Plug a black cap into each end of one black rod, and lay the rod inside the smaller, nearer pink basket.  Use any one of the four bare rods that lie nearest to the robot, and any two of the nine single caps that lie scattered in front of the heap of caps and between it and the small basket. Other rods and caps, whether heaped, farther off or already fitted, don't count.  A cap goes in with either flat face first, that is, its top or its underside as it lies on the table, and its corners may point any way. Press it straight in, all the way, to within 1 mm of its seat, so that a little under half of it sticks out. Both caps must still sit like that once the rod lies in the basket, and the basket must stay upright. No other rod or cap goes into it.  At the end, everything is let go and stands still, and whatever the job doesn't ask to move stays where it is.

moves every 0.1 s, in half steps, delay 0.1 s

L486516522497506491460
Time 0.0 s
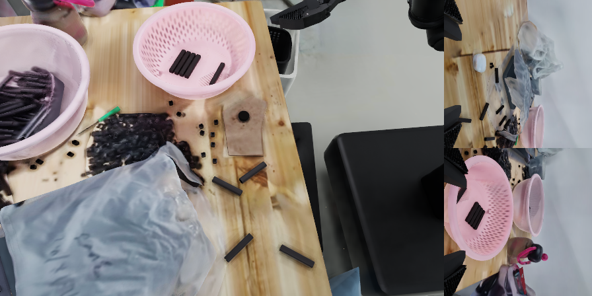C563 R519606379406527480479498598083e636636401 L561606236404527511512502599082e682629258

L472534544495512483460
L469532549495516483460
L469530551493516481467e458484426
L467534551494516479484e441482419
L474526544495516483493
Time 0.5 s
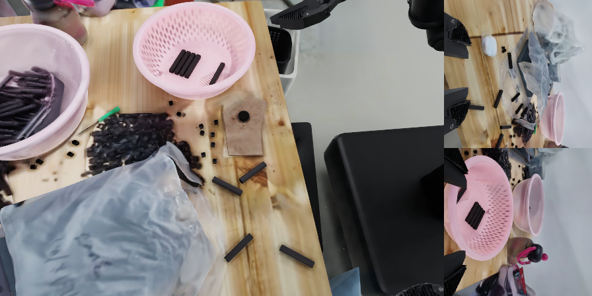C563 R519606379406527480479498598083e636636401 L554615247412543520524503597036e673627245

L472526544495516481500
L467528549494516479500
L473514540495514485500
L478512533496512487500e451456434
L481516527495512485500
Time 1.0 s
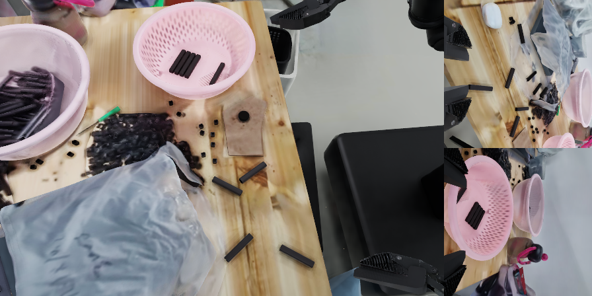C563 R519606379406527480479498598083e636636401 L548621257423557528536503593034e656622232

L484514524497512485500
L485512518496510487500e463460459
L487514514496508489500
L490510510497506491500
L494510509499504494500
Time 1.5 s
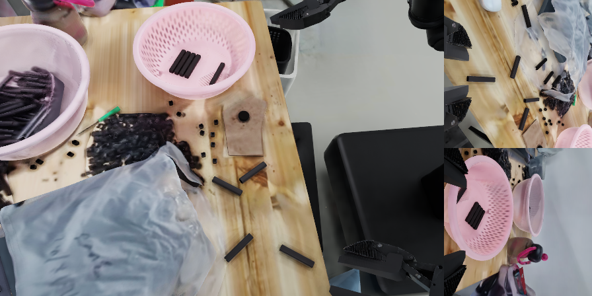C563 R519606379406527480479498598083e636636401 L545625262432566532544501590034e648612221

L495510505497504493500e493466470
L497510506497504493500e500458465
L497510504499504494500
L497512506499504494500
L495510505499504494500e492464474
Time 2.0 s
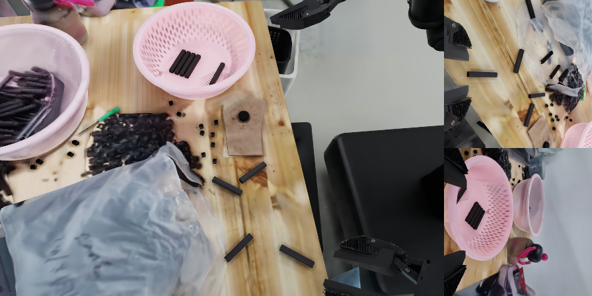C563 R519606379406527480479498598083e636636401 L544627264436569534547500588034e646606216

L496504501e498466475
L499504496
hold
hold
hold
L489514504500500500489
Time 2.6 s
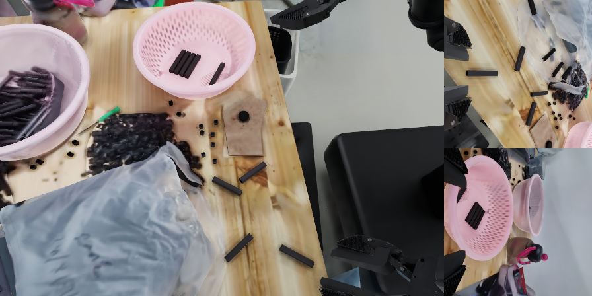C563 R519606379406527480479498598083e636636401 L543627264438571534548499588034e645602213

L482526509500500500489
L483528513500500500491e498480487
L486522512e501472482
L491522505
L493518505
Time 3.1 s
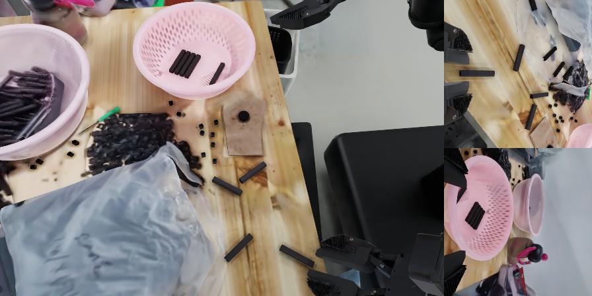C563 R519606379406527480479498598083e636636401 L540633266438571534548500588024e645600212

L491510505
L491508506e494484491
L491510506e495482491
L493512503
L496508501
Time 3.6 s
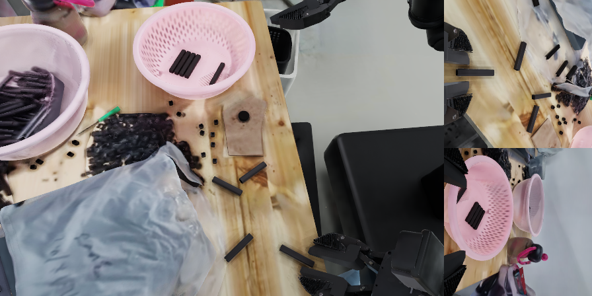C563 R519606379406527480479498598083e636636401 L538636268438571534548500588024e645598211

L496502501500500500476
L498502500500500500476
L500502502500500498484
L502504502500500498491
L502504500500500498491
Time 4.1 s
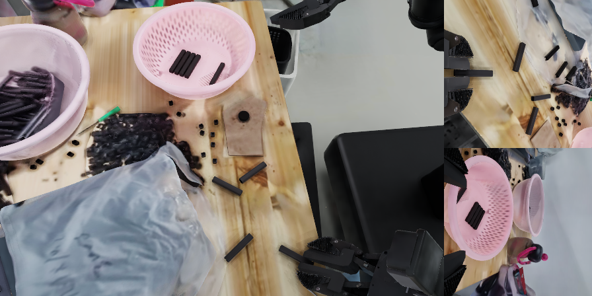C563 R519606379406527480479498598083e636636401 L537636268438570534548500588010e644598211

L502504500500500500491
L502504500
L504504501
L504504501
L504504501
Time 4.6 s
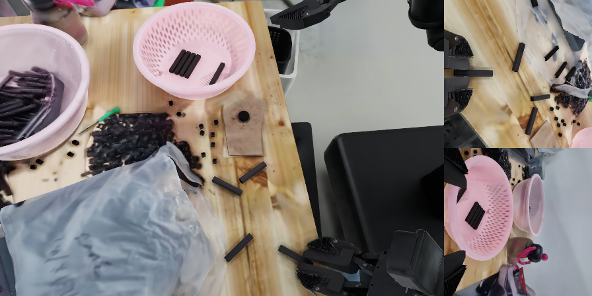C563 R519606379406527480479498598083e636635402 L537636268437570534547500588010e643598211

L504504501
L504504501
L504504501
L502504500
L502504500
L502504500
L502504500
L502504500
L502504500
R498498486506494503460 L494482513496504499491
R499496473511488506460 L485462526494508501491
R500500467513486506460 L468450543491514506491
R499504471511488504468 L453446549488514512491e427478510
R500506476508490501484e501486551 L460456546490512510491e438472505
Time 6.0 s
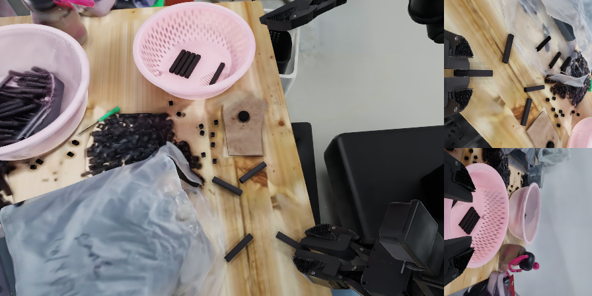C563 R518604375406524475473491596044e637634408 L534631273439572534553505584010e635598213

R500504480508490503493e501484553 L461460546490514508491
R496504489510492504500 L457462549488516510491
R500506480510490504500 L453458559488518512491
R500504478510490504500 L453458557488516510491e431462520
R499506482510490504500 L453456557488516510491e434452519
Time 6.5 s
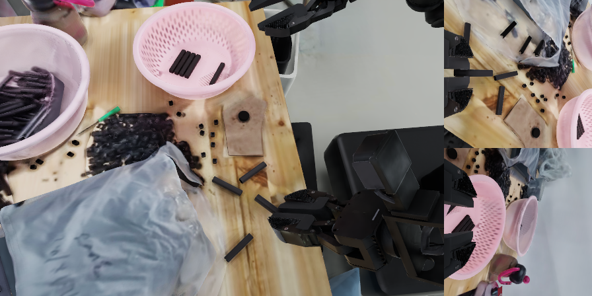C563 R518604369408522468464481591034e637630419 L524623287439572535564519574010e618592217

R499506482510490504500e495482540 L454456555488516512491
R499508482511488504500e496476546 L471470536463544524491
R499508482513486504500 L487484514439570536491
R498508486513486504500 L499490496423584545491e527394450
R498508487513486506500 L505498497419588545491e534414459
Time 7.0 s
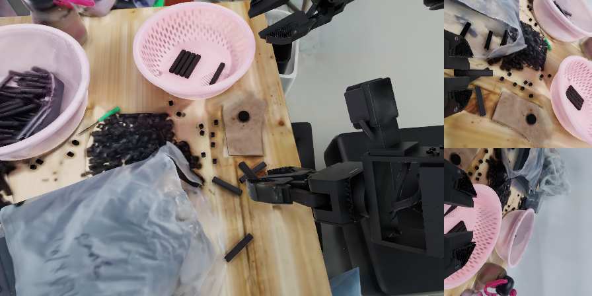C563 R518604365410521461456472585034e636626428 L518618295438570535578547541010e611579216

R499508492513486506500 L507502495417592544491e534434467
R501512492513486504500 L507502495417592544491e531452475
R499508496515486505500 L504504490419588545491
R499508496515486507500 L498502489426580542491
R499506496513486506500 L495498493428578540491
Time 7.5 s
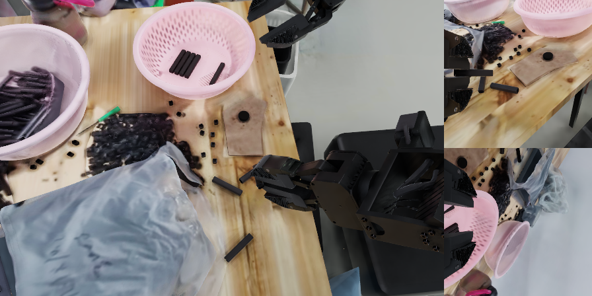C563 R518604362414520452448459575034e636619437 L519618295439571535546568443010e616565210

R501510494513486504500 L495494493430578541491
R498508498513488504500 L478492521452554528491
R500508498510490504500 L461492548475528516491e443498535
R500508498510490504500 L457494570484522511491e435504545
R500506500506494501500 L476498545491514505491
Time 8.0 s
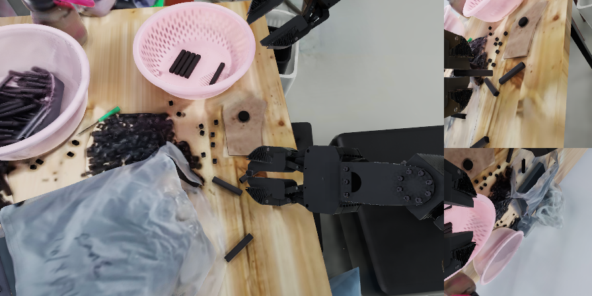C563 R518604360420521444442448563034e635613444 L514619301438571534493539408010e609561215

R498506502506496501500 L474496542491514506491
R498504500508492503500 L464494553488516510491
R498504498510492504500 L462494564486520510491
R498506500506496503500 L475496540491514506491
R498504498506494503500 L476496530489512506491
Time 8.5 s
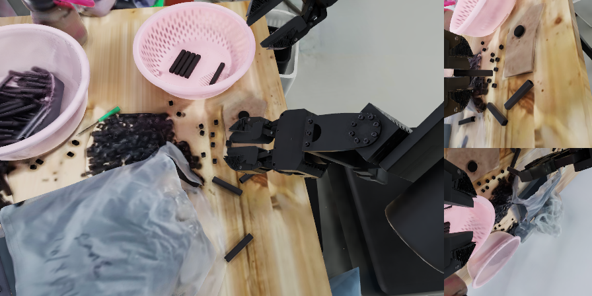C563 R518605360422522442441443558034e635610447 L507620312439570535481530407010e599560224

R498504500508492503500e495480515 L478500531486514508491
R498506500508492501500 L480496535488516508491
R500504500506494501500 L483498526491514506491
L487496514493508505491
R498502500506496503500 L490500510491512506491
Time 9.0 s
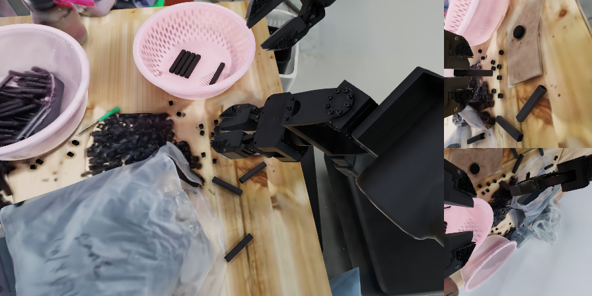C563 R519605359425523438439439551034e633606449 L503621319439570536469520407010e593558231

R498504500508492503500 L490502508486516508491
R498504498508492503500 L490502508486516508491
R496502501506494503500 L492498509491512506491
R498502500508494503500 L493502503489514506491
R498502500510492504500 L493504503484520509491
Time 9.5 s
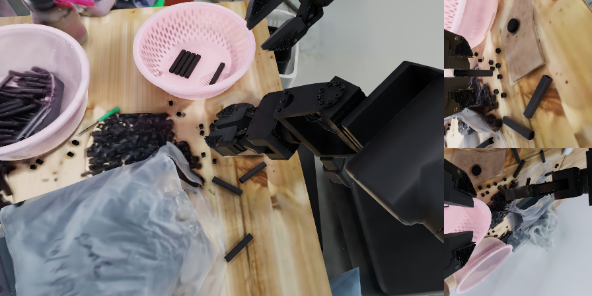C563 R519605358428525435438434543034e632603451 L501623320439571536457509410010e591556234

R499502496509490506500 L492504501482520509491e494498511
R496502499506494503500 L496500501491512506491e497502506
R498504502 L497494504
L499494504
L502496502
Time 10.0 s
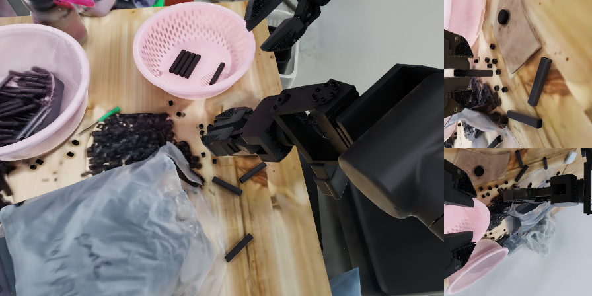C563 R519605358431526433438431538034e631601452 L500624320439570536449500414010e590556235

L500496502
L500494502
L500494502
L502494502
L502494502
L500494502
L500494502
L500496502
L500496502
L504498501
L508502501
L508502501
L504500501
L500496500
L500496502
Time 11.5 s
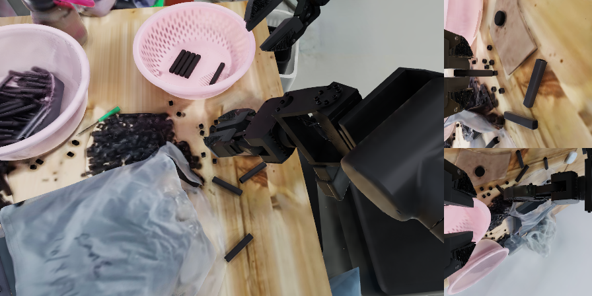C563 R518606358431526433438432538034e631601452 L501625320439570536449500414010e590556235

L502496502
L502496502
L500496502
L500496502
L500496502
L500496502
L500496502
L500496502
L500496502
L500496500
L500498500
L500502502
L500504502
L500506502
L500508502
L502510500
L504512499
L504512499
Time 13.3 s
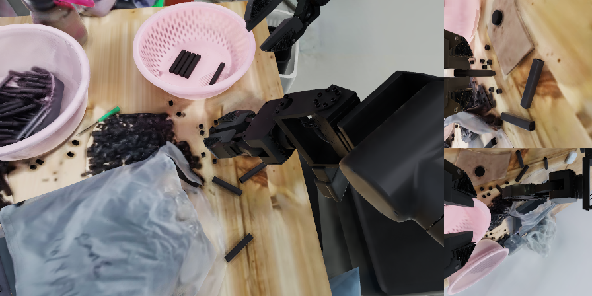C563 R518606358431526433438432538034e631601452 L501626320439570537449500414010e590557235

L506514499
L509516497
L509516497
L509516497
L509516497
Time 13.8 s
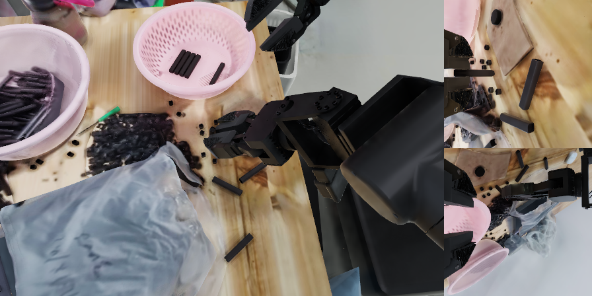C563 R518606358431526433438432538034e631601452 L501627320438569537449500414010e591558234

L509516497
L509516497
L509516497
L504500499
L498484500
L498472500
L496460501
L494468501
L494482501
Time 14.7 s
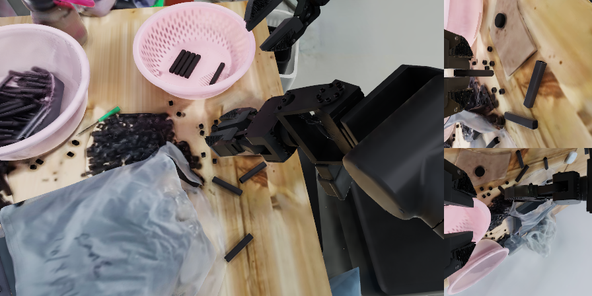C563 R518606358431526433438432538034e631601452 L501623320440571537448500414010e591556234

L496492499
L496494499
L498494500
L496494499
L496494501
L498494502
L498492500
L498492502
L498494502
L498494502
L498494500
R500496480503498507500 L510482490515494497491
R497494459506496513500 L522472477530488493491
R499494445507494516500 L528468468536486490491
R500494441508494514500 L530470471536486490491
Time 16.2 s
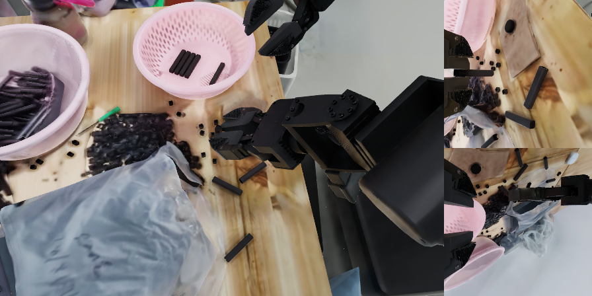C563 R517605352430524433442425534034e627602450 L505619316440567544454516413010e597557227

R502492440506494513500 L529468473536486492491
R503490438505492515500 L529468473536486492491
R505494438505492515500 L531468471538486490491
R500496441507494516500 L530468471538486492491
R499502447508494514500 L530468469536486492491
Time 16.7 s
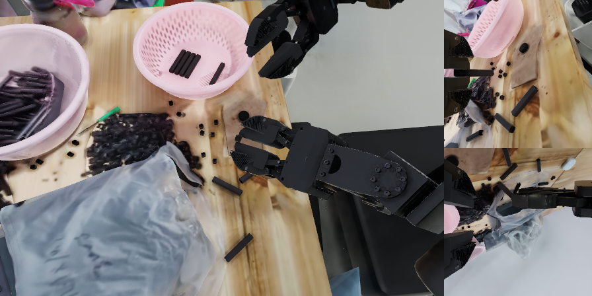C563 R517603340430519431451417526034e620605446 L512613310439557555466545417010e609562215

R499502449506494513500 L530468469536488490491
R500504455506494513500 L527470472536486492491
R501504460507494516500 L523472474534486492491e555522473
R500502476505496509500 L517484487521492494491
R500504478503496509500 L508486491523492496491
